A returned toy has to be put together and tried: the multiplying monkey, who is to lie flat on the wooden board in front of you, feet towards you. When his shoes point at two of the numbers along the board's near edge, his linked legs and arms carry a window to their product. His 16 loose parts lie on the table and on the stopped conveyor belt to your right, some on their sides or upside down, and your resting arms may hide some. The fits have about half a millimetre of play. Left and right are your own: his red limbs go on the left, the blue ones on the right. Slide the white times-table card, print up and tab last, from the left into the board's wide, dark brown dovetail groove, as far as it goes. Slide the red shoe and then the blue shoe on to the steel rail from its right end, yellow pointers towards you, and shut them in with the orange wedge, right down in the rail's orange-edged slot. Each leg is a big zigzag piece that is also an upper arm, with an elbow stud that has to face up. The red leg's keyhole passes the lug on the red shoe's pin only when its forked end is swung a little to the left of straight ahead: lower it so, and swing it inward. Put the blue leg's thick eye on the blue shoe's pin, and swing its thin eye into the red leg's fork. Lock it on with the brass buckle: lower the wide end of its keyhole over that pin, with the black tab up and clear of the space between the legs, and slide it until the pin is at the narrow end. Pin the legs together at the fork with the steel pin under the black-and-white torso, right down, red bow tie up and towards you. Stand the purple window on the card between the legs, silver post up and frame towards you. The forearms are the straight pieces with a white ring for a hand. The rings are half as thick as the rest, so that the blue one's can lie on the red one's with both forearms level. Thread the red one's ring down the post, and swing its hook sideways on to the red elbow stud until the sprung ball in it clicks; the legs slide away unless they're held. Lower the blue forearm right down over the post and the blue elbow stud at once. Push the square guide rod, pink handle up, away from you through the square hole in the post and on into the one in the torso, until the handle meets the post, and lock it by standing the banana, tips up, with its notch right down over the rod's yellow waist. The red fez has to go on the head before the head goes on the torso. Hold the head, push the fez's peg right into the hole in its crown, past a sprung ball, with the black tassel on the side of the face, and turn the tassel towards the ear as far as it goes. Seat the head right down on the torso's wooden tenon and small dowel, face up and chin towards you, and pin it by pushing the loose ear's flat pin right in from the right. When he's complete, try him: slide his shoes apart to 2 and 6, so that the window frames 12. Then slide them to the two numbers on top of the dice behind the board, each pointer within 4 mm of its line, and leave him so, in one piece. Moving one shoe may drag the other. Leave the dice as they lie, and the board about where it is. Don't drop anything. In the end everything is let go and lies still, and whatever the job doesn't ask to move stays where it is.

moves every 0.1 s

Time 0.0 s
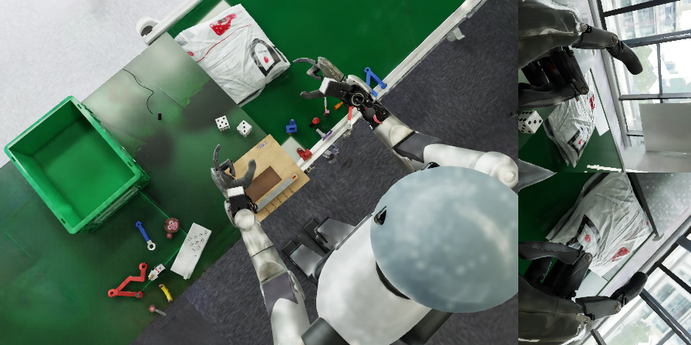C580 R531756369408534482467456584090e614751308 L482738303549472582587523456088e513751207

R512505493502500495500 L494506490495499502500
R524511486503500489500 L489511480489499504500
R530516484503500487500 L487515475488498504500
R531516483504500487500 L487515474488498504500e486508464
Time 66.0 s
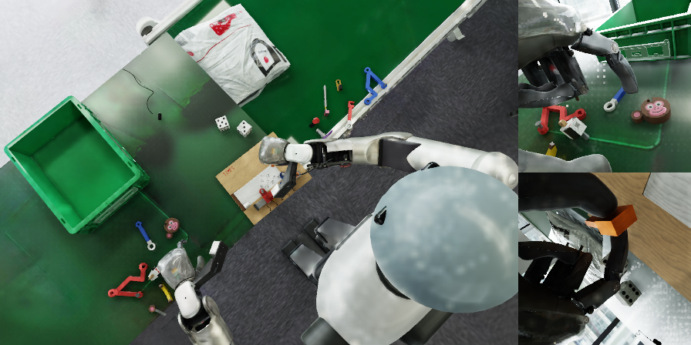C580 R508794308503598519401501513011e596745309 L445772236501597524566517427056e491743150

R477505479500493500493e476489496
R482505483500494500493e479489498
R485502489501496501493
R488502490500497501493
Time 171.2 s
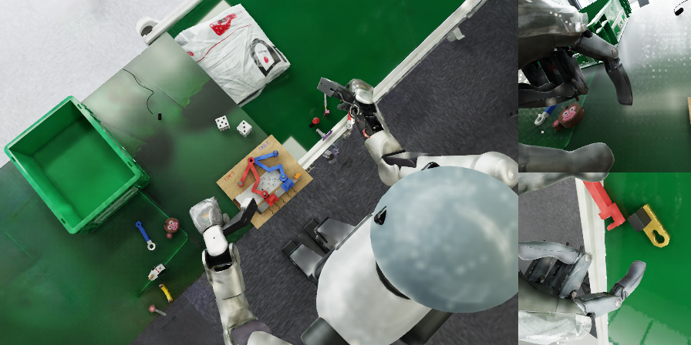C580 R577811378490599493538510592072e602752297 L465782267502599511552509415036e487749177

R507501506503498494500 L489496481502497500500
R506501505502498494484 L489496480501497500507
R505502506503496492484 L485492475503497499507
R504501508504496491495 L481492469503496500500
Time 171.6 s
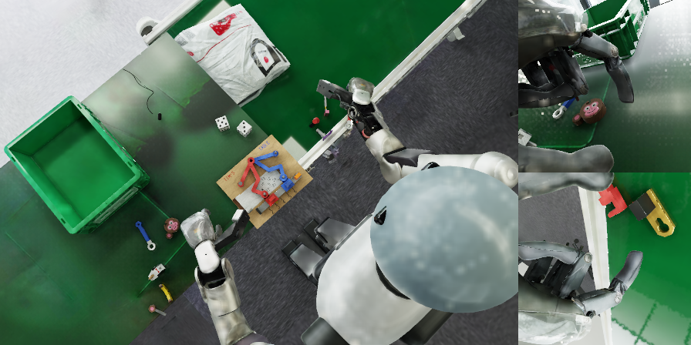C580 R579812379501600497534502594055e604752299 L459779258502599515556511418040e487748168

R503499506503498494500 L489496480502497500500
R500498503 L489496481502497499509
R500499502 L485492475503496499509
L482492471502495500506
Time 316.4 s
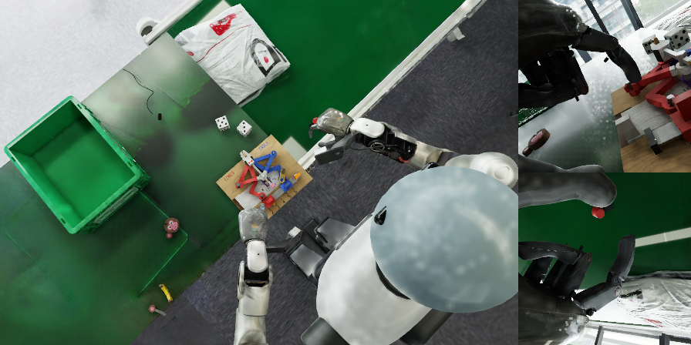C580 R546778327468594488428484567029e640754297 L501785261489598519501519402074e491749165

R518502511 L514502517500506503500e486499522
R518502511501501498509 L515502518500506503511e483497523
R523501516502501498509 L516505522499509505510
R528501521503502497505 L522504527499510505506
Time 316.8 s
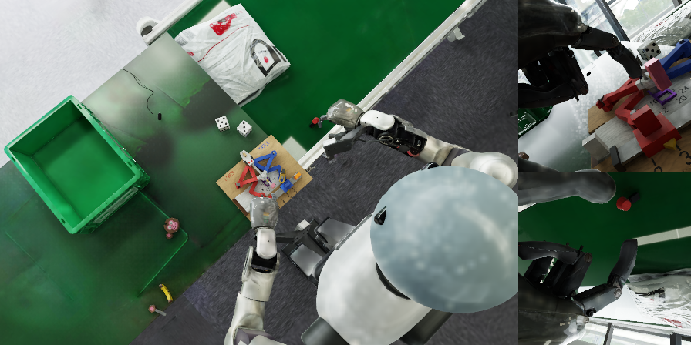C580 R555778335471595493430483569035e647752299 L508787269486597519490517402082e487749175

R518502511 L514502517500506503500
R517502512501501498511 L505499507e488495511
R522501517501502498511 Le485493506
R526501520502502497506 L496500501
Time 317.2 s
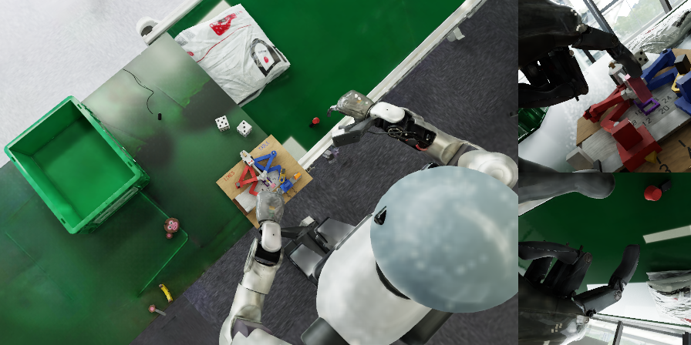C580 R563777342473596497432483571044e652749301 L511787272486597520486518403082e484748180

R518503511 L498500500
R515503509500501498512
R514502509500501499512 Le492496503
R513502508501500499506 Le491495504
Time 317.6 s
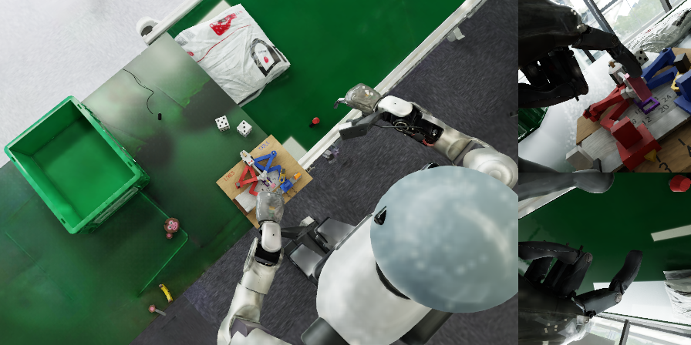C580 R569777348474597500433482572053e656747303 L511787271486597519486518403082e483747181

R511503505500500498500 L498499501
R509502504
R507502503500500499500
R506503501
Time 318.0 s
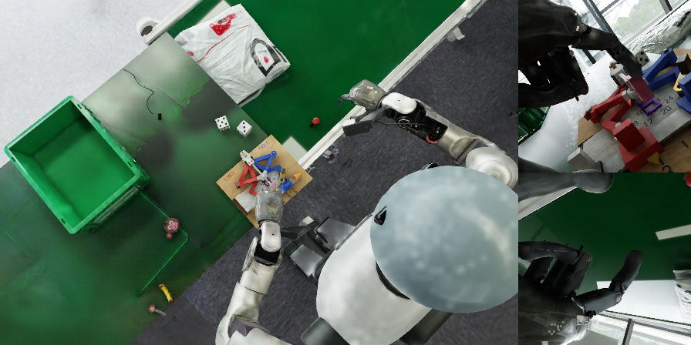C580 R572777351475597502434482573053e658745304 L511787272485597520486518403082e482747181

R506503500
R505502501
R505502501499500499500 Le494497503
R505502501 Le494497503
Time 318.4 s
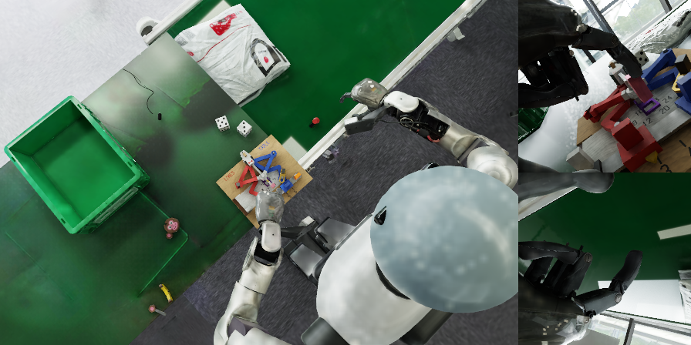C580 R574777352476597502434482573053e659745304 L511787272486597520486518403082e481746182

R503502499
R501502497
R501502497
R501502497
R500502497
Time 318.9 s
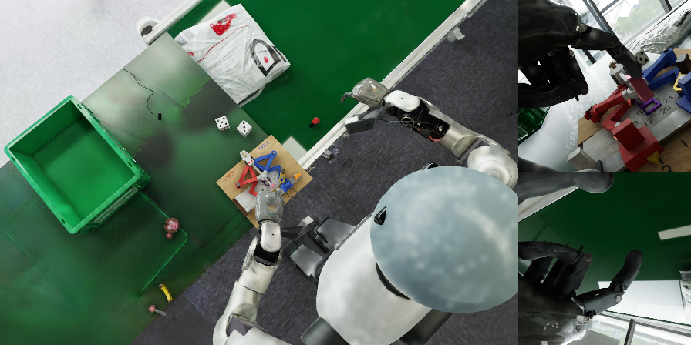C580 R574777353476597502434482573053e659744304 L511787272485597520486518403082e481746182

R500502497
R500502498
hold
hold
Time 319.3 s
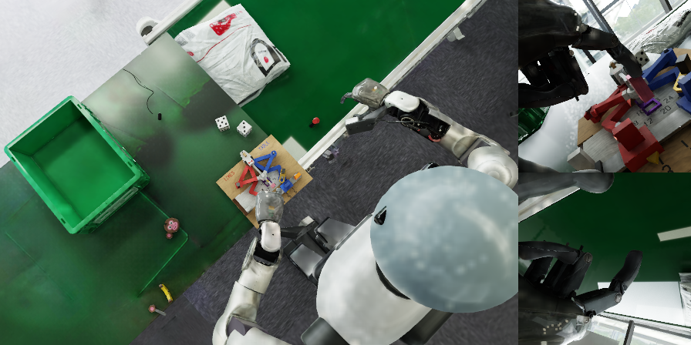C580 R575778352477597501433483573053e659744304 L511787272485597520486518403082e481746182

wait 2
L499509501
L498518501
L498519502
L499516502
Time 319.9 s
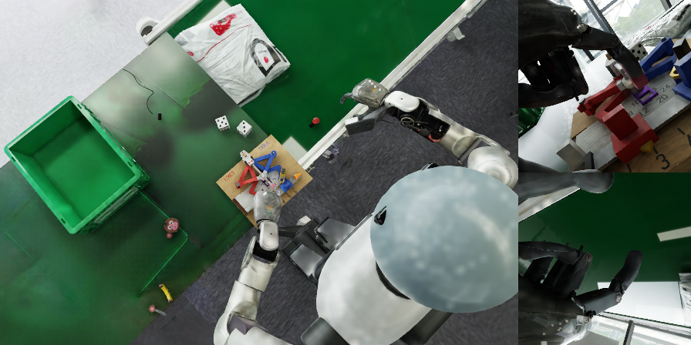C580 R575778352476597501433483573053e659744304 L509793272485597520486518403082e481746183

L497509505
L496503507
L494499510
L492498511
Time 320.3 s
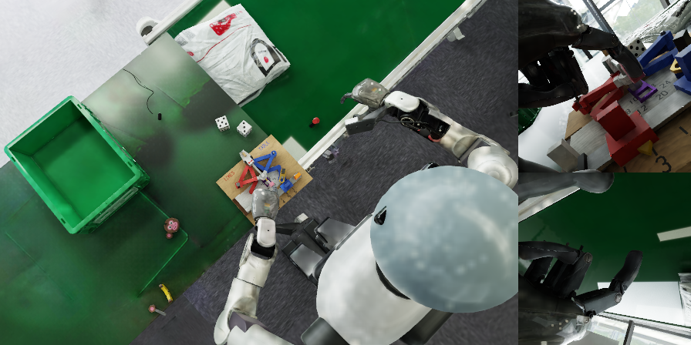C580 R575778352476597501433483573053e659744304 L507795275485597519486517402082e481746185

L491498511
L493498510
L495498507
L496499506
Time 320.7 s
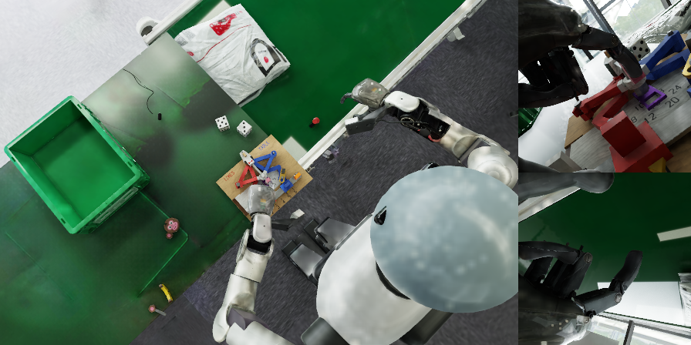C580 R575778352476597501433483573054e659744304 L504795278485597519486517403082e481746187

L497499506
L497499506
L497498505
L498499504
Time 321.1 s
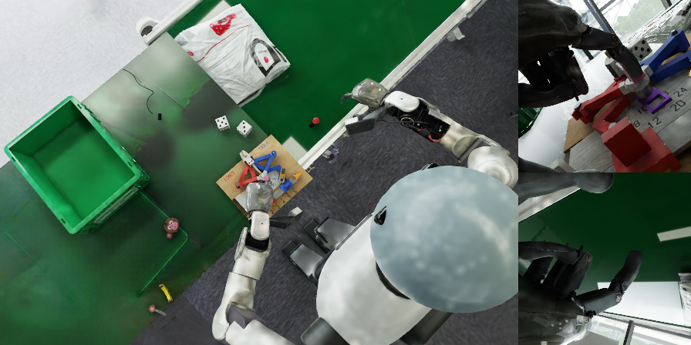C580 R575778352476597501433483573054e659744304 L503795280485597519486517403082e480745189

L498499504
L498499504
L498498504
L500499502
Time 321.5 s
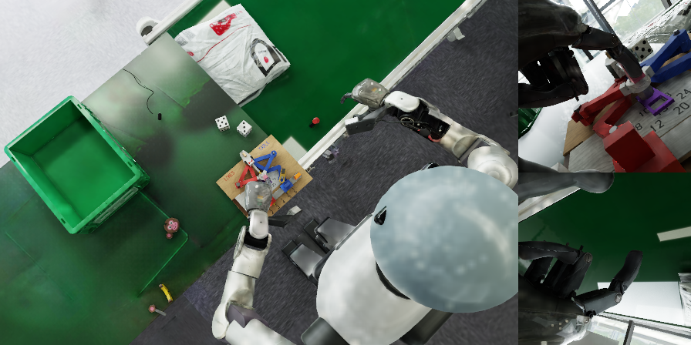C580 R575778352476597501433483573054e659744304 L502795281485597519486517403082e480745190

hold
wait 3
L502483497
L504468494
L492474485503492497500
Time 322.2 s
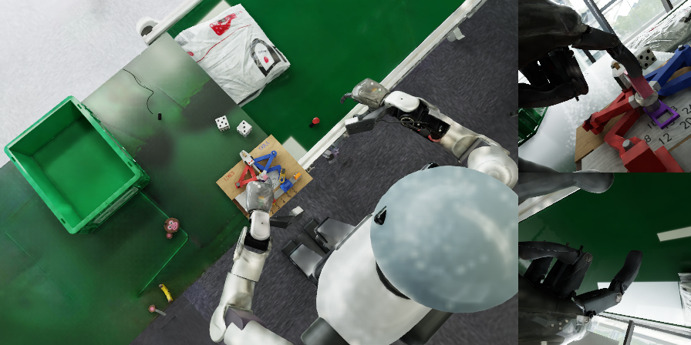C580 R575778352476597501433483573054e659744304 L503787279486597520488519402082e479745187

L480487477505484495500
L476501470504482495500
L478505470504483495500
L478507470504482494500
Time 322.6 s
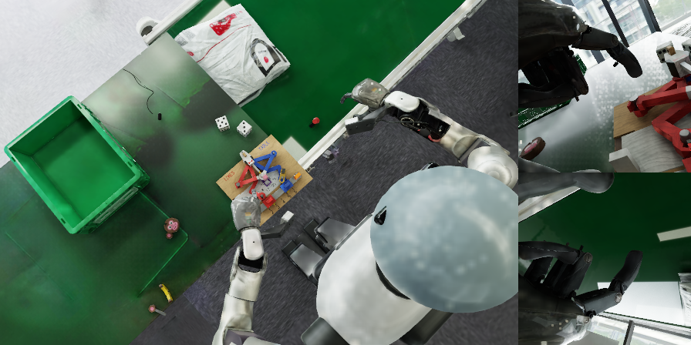C580 R575778352476597501433483573054e659744304 L493785269487596525515527405083e480745172

L478506470504482494500
L478506470504483494500
L478506471504483495500e521502469
L478506471503482495500e526503471
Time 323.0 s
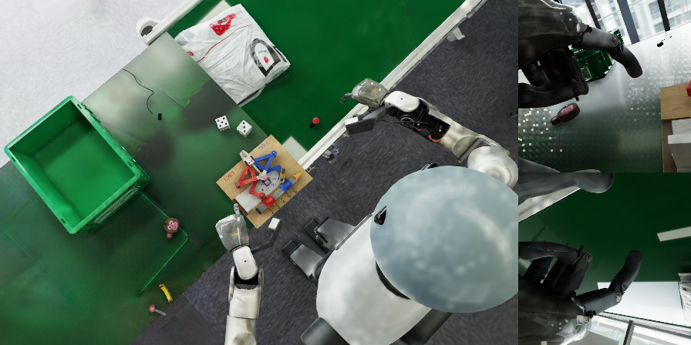C580 R575778352476597501433483573054e659744304 L482787258487595528541531414083e486745160

L480506471504482493500
L480506471505482493500
L478506471504482495500
L478507471503482495500e530502483
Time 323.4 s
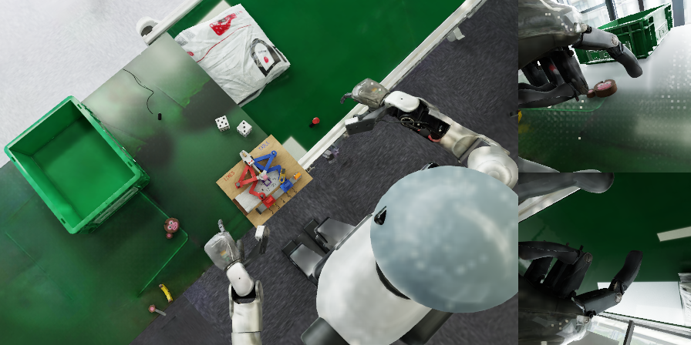C580 R575778352476597501433483573054e659744304 L472788248487594533564533431083e493745151

L478506472504482494500e535504486
L480507471505482493500
L479506472505482494500
L478506472504482494496e529503496
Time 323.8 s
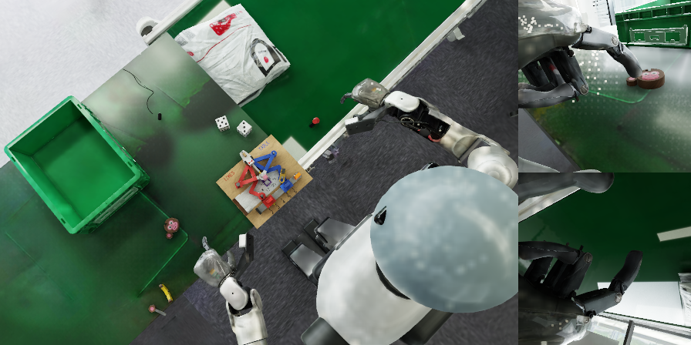C580 R575778352476597501433483573054e659744304 L462789237486592536582532453083e503745147

L479506473504482494500e533505500
L479506472505481494500
L479505473505482494500
L478505473504482494494e522505507
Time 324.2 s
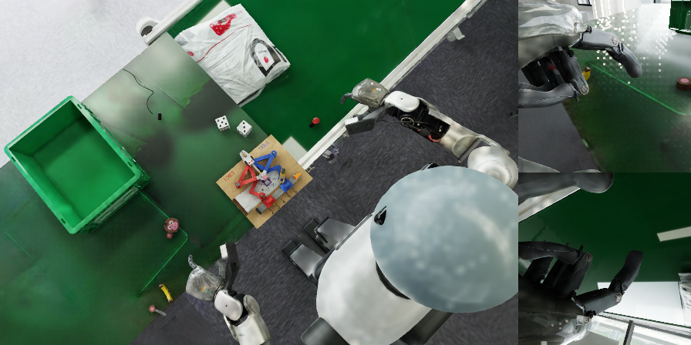C580 R575778352476597501433483573054e659744304 L453791226483591539594527479082e513747147

L478504474505482495494e524507512
L479505474506482494494
L478505474505482494500
L477504474504482495494e513507516
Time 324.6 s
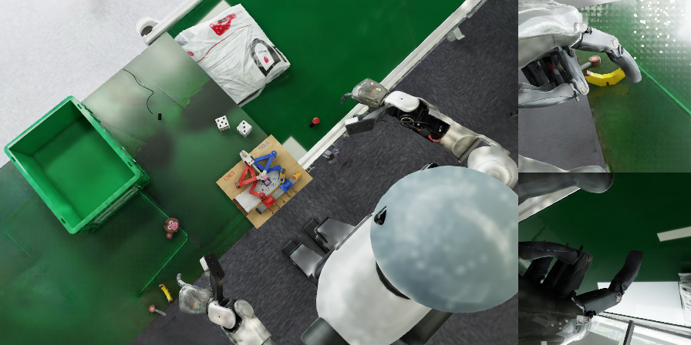C580 R575778352476597501433483573054e659744304 L443793215480589540598519506073e519749151

L476502475505482495500e514508521
L477503476506482494495
L476503476506482495500
L486501487503490498500e504506518
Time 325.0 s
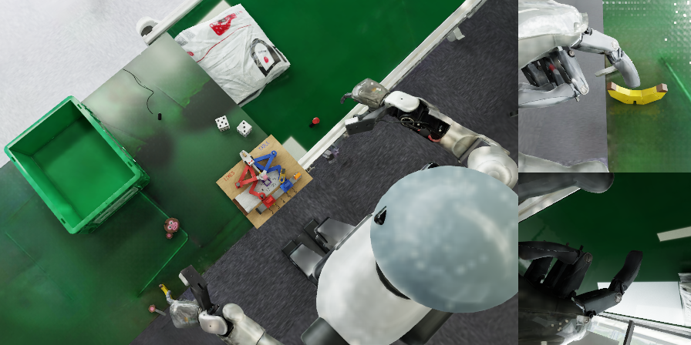C580 R575778352476597501433483573054e659744304 L434794205476588541595511531067e521751157

L488500489503491498495e506506521
L486502486504488496495
L485501485504489497500
L491500493502494498500
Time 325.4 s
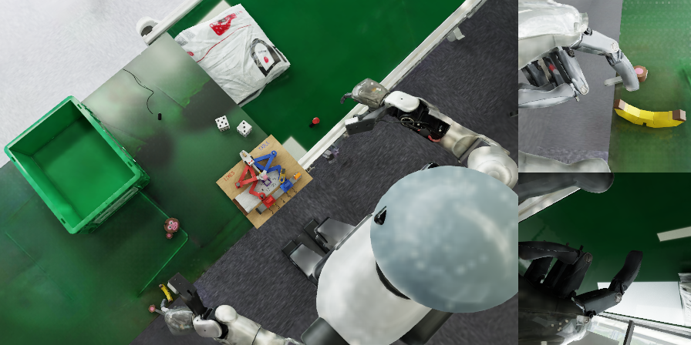C580 R575778352476597501433483573054e659744304 L429794200474587542590506544062e522753164

L493501494501495498500e503504520
L492501493502495498500e503505523
L493501494503494499500
L494500495502495499500
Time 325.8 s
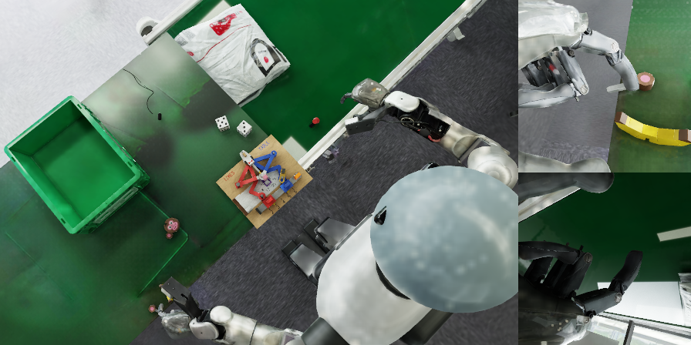C580 R575778352476597501433483573054e659744304 L426795197473587542586503551062e522754170

L495500496501496499500
L495500497501497499500e500502514
L496500497501497499500e500502516
L496500498502497499500
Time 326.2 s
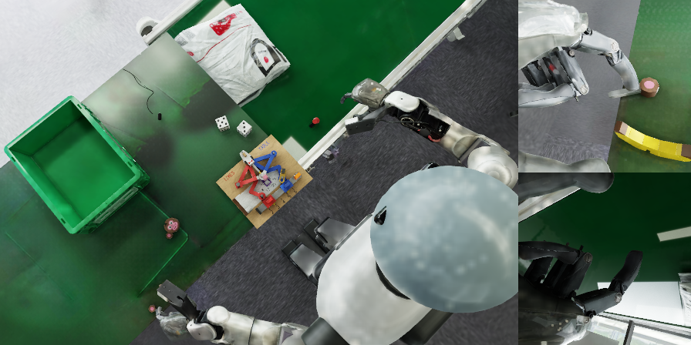C580 R575778352476597501433483573054e659744304 L424795195472587541584501555061e522755173

L496500497501498499500
L497500498
Le500501508
Le501501508
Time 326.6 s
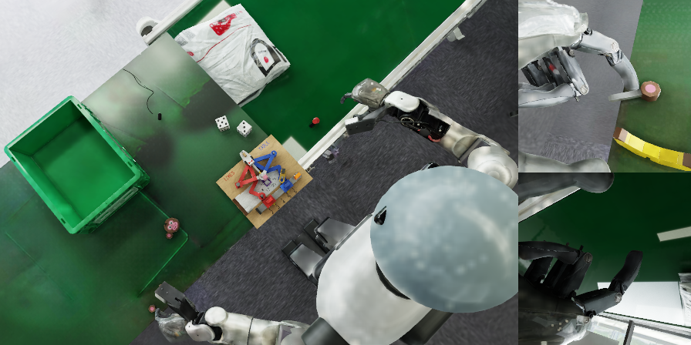C580 R575778352476597501433483573054e659744304 L423795194472587541583500556061e521755175

hold
hold
hold
L498505501500500501479
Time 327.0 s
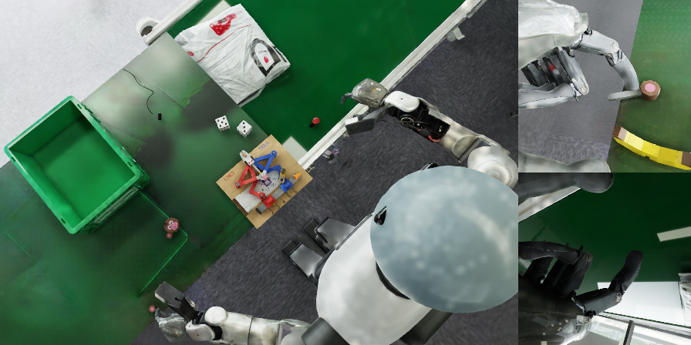C580 R575778352476597501433483573054e659744304 L423795194472586542583500556055e521755176

L496510501500500501479
L495515502500500500479
L494516503500501500487
L495515505500501500492
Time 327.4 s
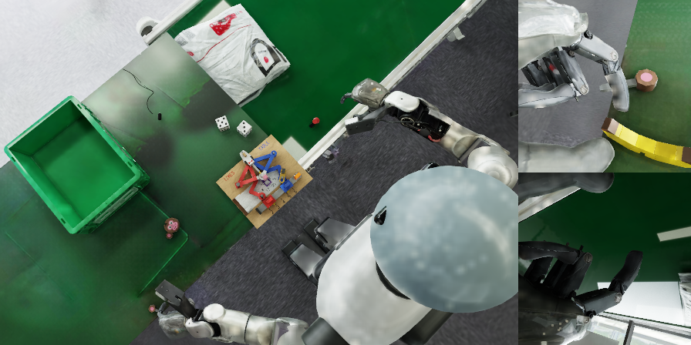C580 R575778352476597501433483573054e659744304 L421801195472586542583500556025e518755177

L495513505
L497508504500500500478
L499502501500500500480
L500499500500500500495
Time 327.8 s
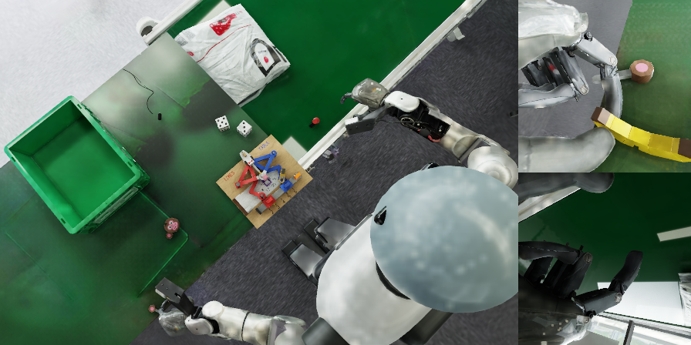C580 R575778352476597501433483573054e659744304 L421804196472586542583500556009e516756178

L500500500500500500495
L500500500500500500495
L500491500
L500482500
L500479500
L501480500e507500506
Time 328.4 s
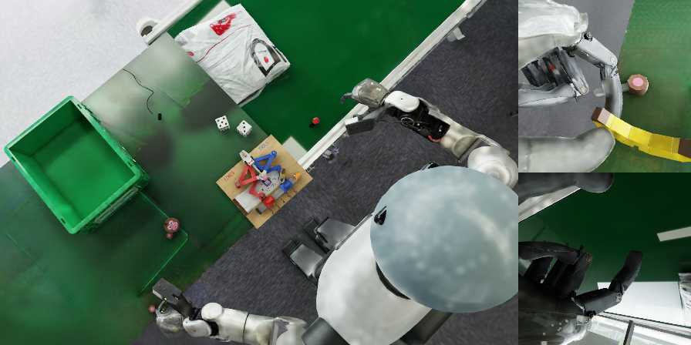C580 R575778352476597501433483573054e659744304 L420797196472587542583500555009e518756178

L501488499e505500507
L500496500
hold
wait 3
L502486520501505500495
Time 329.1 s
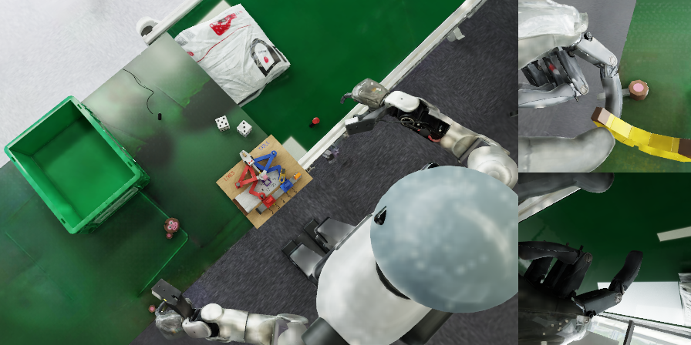C580 R575778352476597501433483573054e659744304 L421794197473586542584500555009e519756180

L505473539503510499495
L505473542504510500495
L504480534503508500495
L505483532502507499495e500500515
